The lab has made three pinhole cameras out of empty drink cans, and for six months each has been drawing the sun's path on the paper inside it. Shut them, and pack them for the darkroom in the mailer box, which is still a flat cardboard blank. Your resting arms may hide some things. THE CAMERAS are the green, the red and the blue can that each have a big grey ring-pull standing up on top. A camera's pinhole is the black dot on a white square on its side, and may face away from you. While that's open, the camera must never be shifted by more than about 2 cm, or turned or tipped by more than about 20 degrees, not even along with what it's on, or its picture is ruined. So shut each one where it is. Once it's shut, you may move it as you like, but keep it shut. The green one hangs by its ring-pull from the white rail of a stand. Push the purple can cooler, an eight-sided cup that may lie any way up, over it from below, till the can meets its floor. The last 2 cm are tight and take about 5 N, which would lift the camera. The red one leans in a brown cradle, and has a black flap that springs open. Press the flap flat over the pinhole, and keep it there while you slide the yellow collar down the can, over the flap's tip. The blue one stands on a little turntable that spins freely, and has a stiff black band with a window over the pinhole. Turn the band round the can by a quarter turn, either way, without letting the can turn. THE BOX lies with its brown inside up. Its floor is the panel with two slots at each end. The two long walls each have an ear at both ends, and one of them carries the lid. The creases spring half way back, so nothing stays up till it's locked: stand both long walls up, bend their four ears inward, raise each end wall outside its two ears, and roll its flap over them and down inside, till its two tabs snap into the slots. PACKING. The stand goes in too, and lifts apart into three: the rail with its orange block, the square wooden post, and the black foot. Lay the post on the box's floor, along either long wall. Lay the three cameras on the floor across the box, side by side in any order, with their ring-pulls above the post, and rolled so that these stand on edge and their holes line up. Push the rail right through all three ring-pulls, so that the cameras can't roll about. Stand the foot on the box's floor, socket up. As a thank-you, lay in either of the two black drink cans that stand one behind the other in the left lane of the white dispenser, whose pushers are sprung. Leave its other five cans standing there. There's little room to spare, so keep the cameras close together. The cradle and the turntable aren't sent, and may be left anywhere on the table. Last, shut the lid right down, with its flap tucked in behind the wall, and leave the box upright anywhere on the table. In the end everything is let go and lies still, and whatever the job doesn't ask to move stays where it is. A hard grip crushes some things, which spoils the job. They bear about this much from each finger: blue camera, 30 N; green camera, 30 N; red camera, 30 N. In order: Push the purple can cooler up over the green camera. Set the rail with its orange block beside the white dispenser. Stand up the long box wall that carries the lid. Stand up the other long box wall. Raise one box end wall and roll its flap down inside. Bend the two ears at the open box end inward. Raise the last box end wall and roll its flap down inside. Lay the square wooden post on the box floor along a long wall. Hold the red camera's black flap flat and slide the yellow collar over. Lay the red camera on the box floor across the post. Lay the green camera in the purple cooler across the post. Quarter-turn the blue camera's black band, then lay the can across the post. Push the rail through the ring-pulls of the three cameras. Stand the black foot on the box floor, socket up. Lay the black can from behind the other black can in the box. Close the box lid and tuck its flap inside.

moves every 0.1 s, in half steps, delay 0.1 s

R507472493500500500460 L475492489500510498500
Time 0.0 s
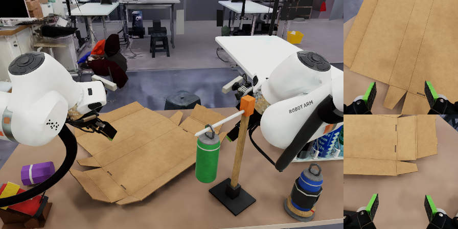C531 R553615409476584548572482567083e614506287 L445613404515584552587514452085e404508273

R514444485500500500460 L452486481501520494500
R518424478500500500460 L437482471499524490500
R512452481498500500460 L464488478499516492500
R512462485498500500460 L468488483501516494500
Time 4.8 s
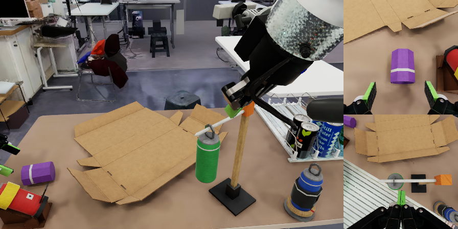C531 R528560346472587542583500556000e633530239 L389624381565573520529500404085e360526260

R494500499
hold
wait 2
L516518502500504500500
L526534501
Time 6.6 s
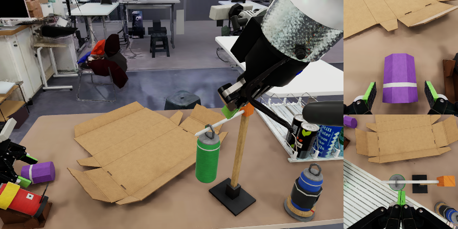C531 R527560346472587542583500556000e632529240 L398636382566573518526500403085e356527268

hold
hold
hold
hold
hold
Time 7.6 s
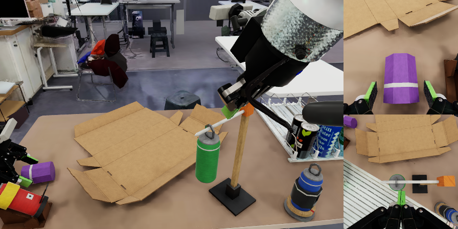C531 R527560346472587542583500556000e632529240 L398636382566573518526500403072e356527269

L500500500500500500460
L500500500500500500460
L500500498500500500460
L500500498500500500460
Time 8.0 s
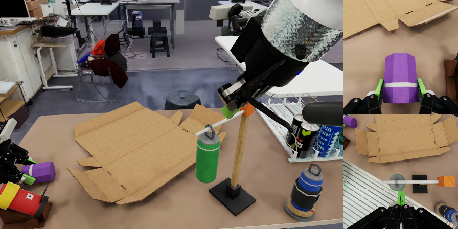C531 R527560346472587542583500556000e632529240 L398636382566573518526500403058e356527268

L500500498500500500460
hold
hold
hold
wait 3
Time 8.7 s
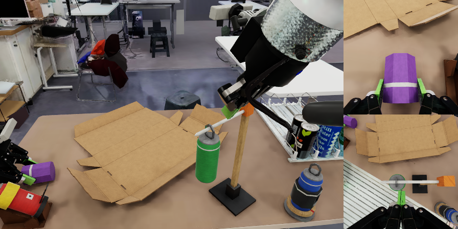C531 R527560346472587542583500556000e632529240 L398635382566573518527500404058e358526266

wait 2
L499452506496496502490
L499404510490492503490
L509384511487492505490
L519404508487492505490
L539438510481484506490
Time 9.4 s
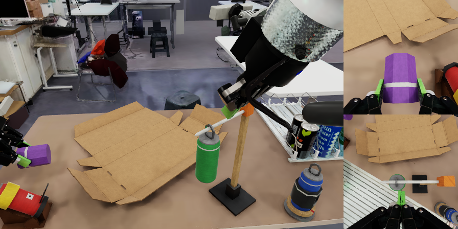C531 R527560346472587542583500556000e632529240 L400616384563576516532494405058e364522263

L546456507473478509490
L558474506471476511490
L563478509473476511490
L538486504485486507490
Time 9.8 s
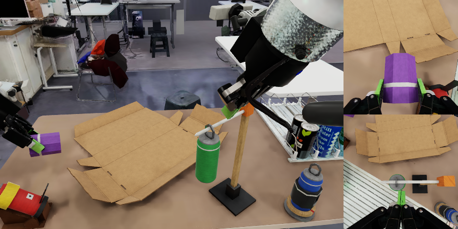C531 R527560346472587542583500556000e632529240 L413610386554584510550478416058e373517265

L538486506485486507490
L552484503477480506490
L550488505483488506490
L547488511483486508490
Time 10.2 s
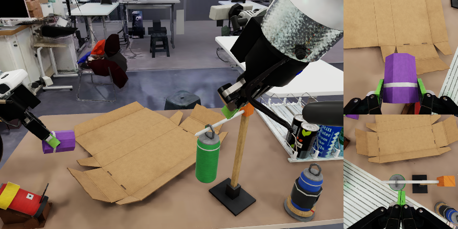C531 R527560346472587542583500556000e632529240 L422608386549587505560470426058e380513269

L550484505477478508490
L548484505483488506490
L551488509483488506490
L552488503477478506490
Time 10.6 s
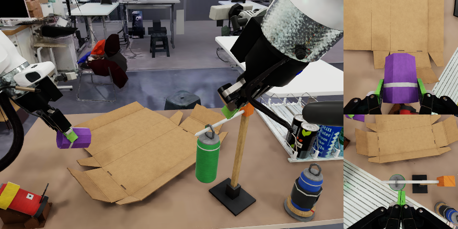C531 R527560346472587542583500556000e632529240 L432605386544590498571464439058e386511275

L548484503483486506490
L552488507483486508490
L554490500475480508490
L546490501483488504490
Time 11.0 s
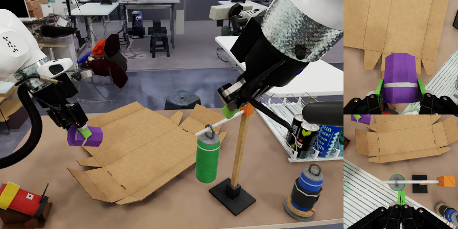C531 R527560346472587542583500556000e632529240 L443604386539591490579461454058e393509280

L550492505483486506490
L553494495477478508490
L547492497483488506490
L552496501483488506490
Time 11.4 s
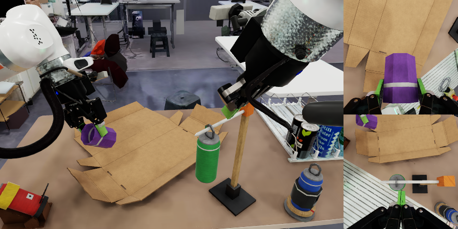C531 R527560346472587542583500556000e632529240 L452603386536591482586460469058e400508286

L553498491475478506490
L547494495483488504490
L550498499485488507490
L554500487477480508490
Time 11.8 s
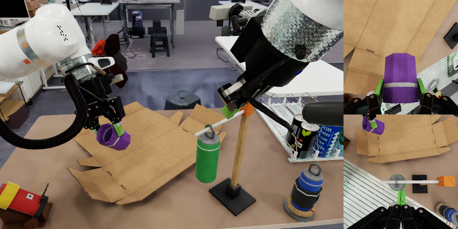C531 R527560346472587542583500556000e632529240 L460603384535590475590460484058e406509290

L547500491483488506490
L553504493485488507490
L556502486477478506490
L548500487483486504490
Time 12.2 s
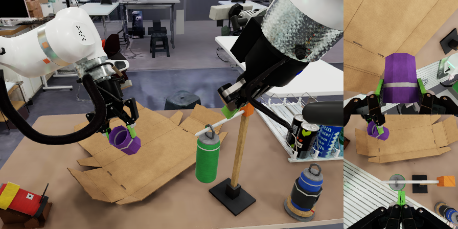C531 R527560346472587542583500556000e632529240 L472605380534587465594465503058e413510295

L551508491485488507490
L556508480477480508490
L548506483481488504490
L552510487483488506490
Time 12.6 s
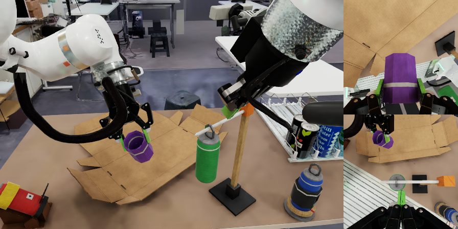C531 R527560346472587542583500556000e632529240 L481607377533584458594470515058e418511299

L555508477479480508490
L548508481483488504490
L552514483483486504490
L554512479477480508490
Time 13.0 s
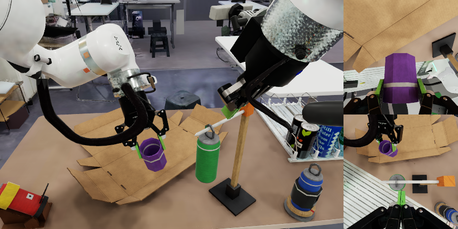C531 R527560346472587542583500556000e632529240 L490610373535580451592478531058e424513302

L548510481483488506490
L550510485485488507490
L546506483483484504490
L548508479483486504490
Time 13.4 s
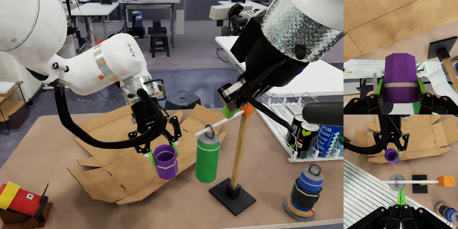C531 R527560346472587542583500556000e632529240 L500613368538574444589489545058e429515305

L531508491492492503490
L525502494492494501490
L523500492492492503490
L527504491492494503490
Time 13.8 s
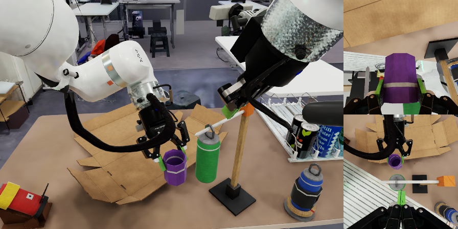C531 R527560346472587542583500556000e632529240 L505614366539571442586495551058e432516307

L527504493494494501490
L521502496494496501490
L519502494494496501490
L521500494494496501490
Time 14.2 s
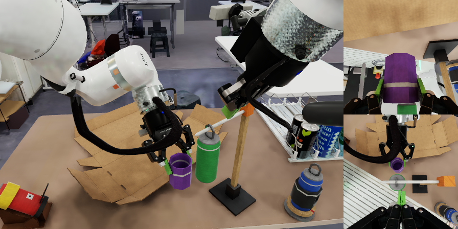C531 R527560346472587542583500556000e632529240 L508615365540569440584498554058e433517307

L519500494496496500490
L515500495496498500490
L512500497
L508500499
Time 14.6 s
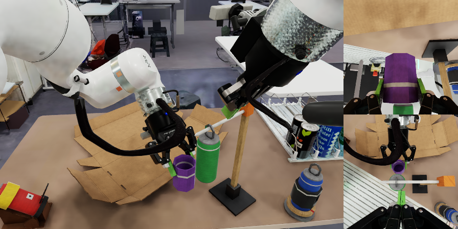C531 R527560346472587542583500556000e632529240 L510616364541568439583500555058e434518308

L506496501
L506496501
L506496501
L506498499
L504500500
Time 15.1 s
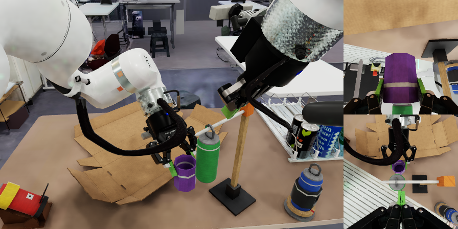C531 R527560346472587542583500556000e632529240 L510615364541568439583499555058e435518308

hold
hold
hold
hold
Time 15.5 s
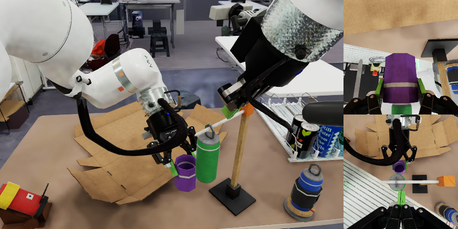C531 R527560346472587542583500556000e632529240 L511615364541568439583500555058e435517307

hold
R495520506 L514500479
R491538513 L526500458
R486550519 L536500447
R486544519 L531502453
R491530509 L529502455
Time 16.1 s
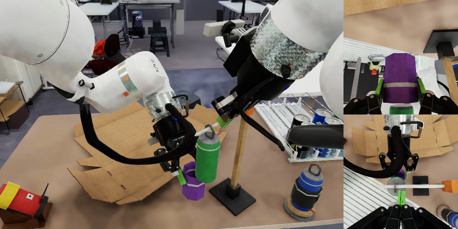C531 R525569349472587542583500556000e631528241 L518615354540568439584500555058e434516304

R496520504 L531502453500500498490
R498514500 L519490472
R500516500 L503482494
R500518500 L493476505
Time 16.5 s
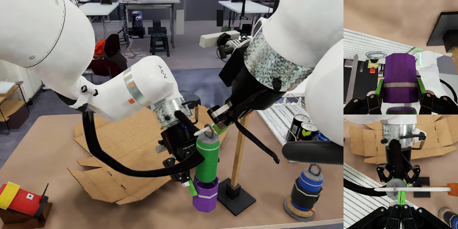C531 R524572350472587542583500556000e630527241 L521614349541567439583499555058e433515302

R498518498 L496478500
R498510498 L498466498
R498504498 L498452498
L498442498
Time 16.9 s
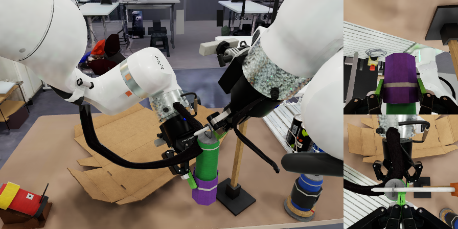C531 R524574350472587542583500556000e630527241 L521605349542567439583499555058e430513300

L496452500
L496472500
L498484500
L498488500
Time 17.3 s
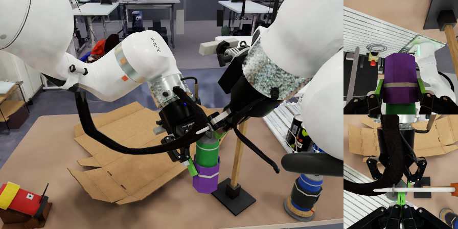C531 R524574349472587542583500556000e630527241 L521599349541567439584499555058e427512299

L498484500
L496484500
L498484500
L500480498
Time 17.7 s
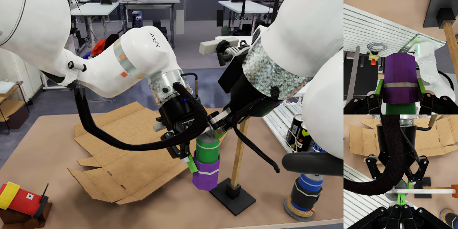C531 R524574349472586542583500556000e630527241 L521596349541567439584499555058e427512298

L500478498
L498482498
L498488500
L498488500
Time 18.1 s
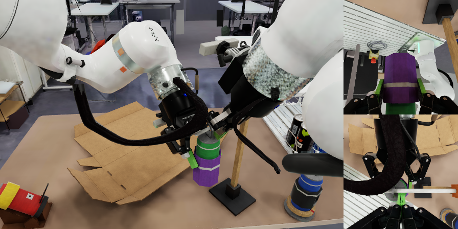C531 R524574349472586542583500556000e630527242 L521594349541567439584499555058e426512298

L498484500
L498486498
L500488498
R502504500 L502490498
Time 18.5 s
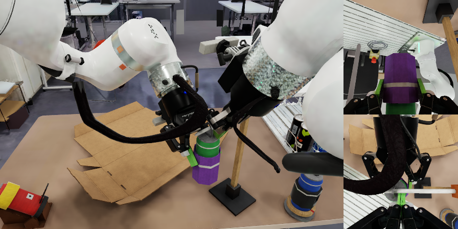C531 R524574349472586542583500556000e630527241 L520593349541568439584499555058e426512298

R502504500 L502490498
L502490498
L502490498
L502490498
R502504498 L502492498
R502506498 L502494498
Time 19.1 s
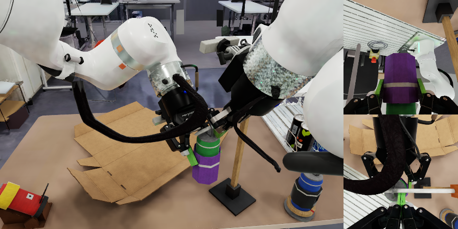C531 R524573349472586542583500556000e631527241 L521592349541568439584499555058e426512297

R502508500 L502496498
R500508500
R500510500
R500510500
R500510500
R507482489
R514456477
R517446474 L498504502
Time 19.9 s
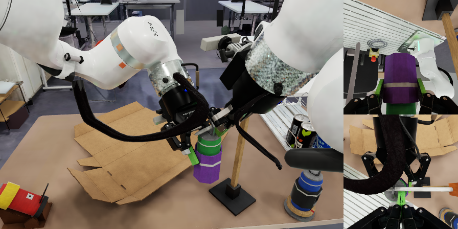C531 R526570347472587541583500556000e632528240 L522589348542566438584498555058e425511297

R517438476 L478520498
R516438480 L469518487
R514438479 L470504483
R507466487 L466502478
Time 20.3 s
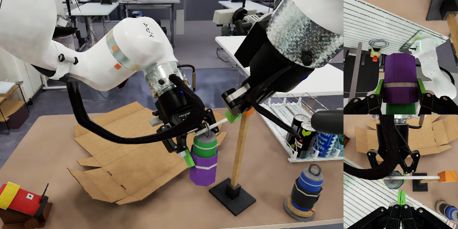C531 R529558342472587541583500556000e634531239 L517591346541567438584499555058e422510295

R502492498 L462508476
L456510473
R498494502 L456506475
R498492502 L461524506502496502490
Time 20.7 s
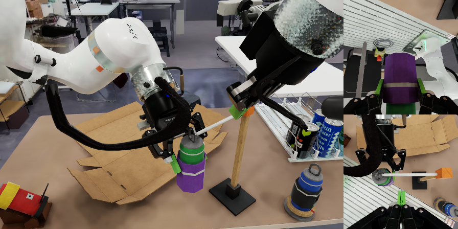C531 R529557342472587541583500556000e635531238 L509591341541567438584499555058e416509292

R500496500 L466544537500490502490
L471546545500492500490
L476546538500494500490
L480550538502492500490
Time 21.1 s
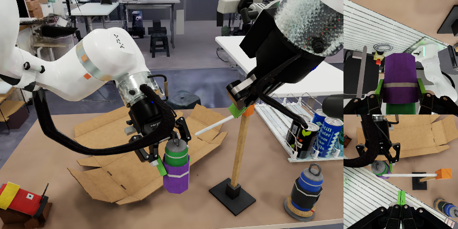C531 R529557342472587542583500556000e635531239 L503598348545567441580500560058e416509293

L482552536502492500490
R514494524487500491500 L488560521
R525488549476500483500 L495566508
R516484544479500488500 L498548504
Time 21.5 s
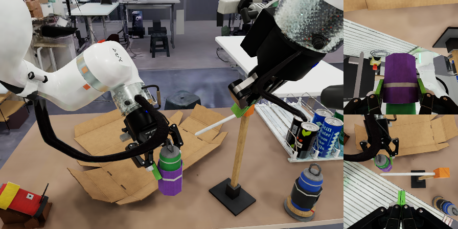C531 R532556346477591534583500556000e632528242 L500610353547567443578500563058e419510296

R512484537483498488500 L500548502
R525490527480498482500 L500554502
R521488534481498486500 L498554500
R513486546481498488500 L500552500
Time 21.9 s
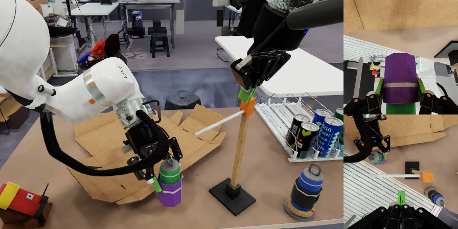C531 R536554355486597520582500557000e625518254 L500621353547567443578500563058e423512300

R517490528483498488500 L500542502
R521484528483498488500 L496554502
R509492525491500493500 L498536500
R507494515493500493500 L500510502
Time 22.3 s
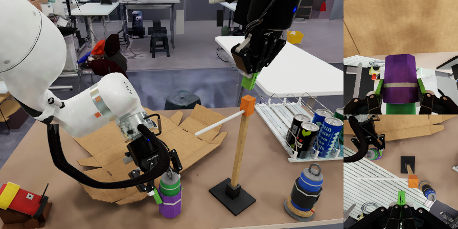C531 R539552361493599510582500557000e620511265 L501629353547567443578500563058e427513303

R509492511491500493500 L498500502
R512492521489500493500 L496508500
R508496523491498493500 L496510498
R507494511492498495500 L496508500
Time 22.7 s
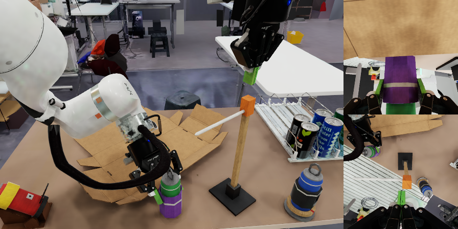C531 R541552364498600504582500558000e616509271 L501628353547567443578499563058e427514303

R507492507492500495500 L498508500
R507494513492500495500 L498508500
R503498510 L498508500
L498510500
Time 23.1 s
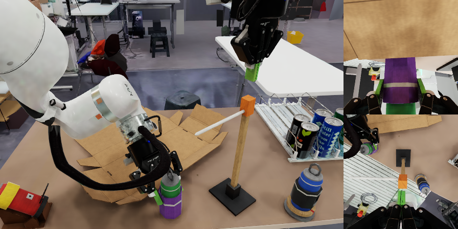C531 R542551366500600500582500558000e615508275 L501629353547567443578499563058e428514303

R502498496 L498510502
L498508500
hold
hold
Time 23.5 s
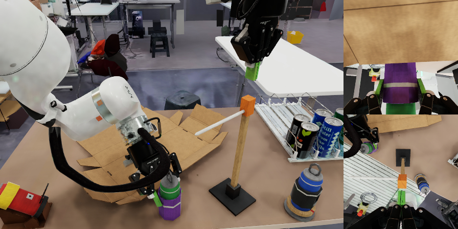C531 R543550366501600500582500558000e614508276 L500630353547568443578499563058e428514304

hold
hold
R498500500500500500540 L500500500500500500527
R500500500500500500540 L500500500500500500527
R500500500500500500540 L500500500500500500527
